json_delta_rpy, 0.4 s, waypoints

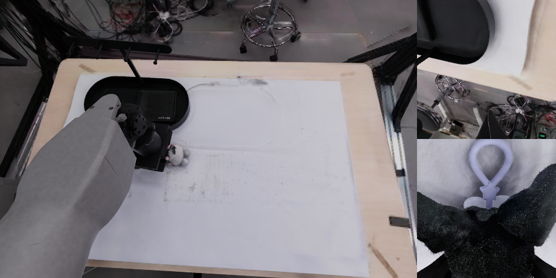R 563 -96 24, 9 -7 -99, 62 79 0, 53. L 382 188 182, 43 1 -90, -79 49 -37, 0. Camera 620 -282 555, 12 31 -94, 89 -44 -3

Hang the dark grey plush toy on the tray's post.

{"right": {"position": {"x": -12.0, "y": 14.3, "z": 51.6}, "rotation": {"roll": 7.9, "pitch": 1.7, "yaw": -4.9}, "grip": 0.54}}
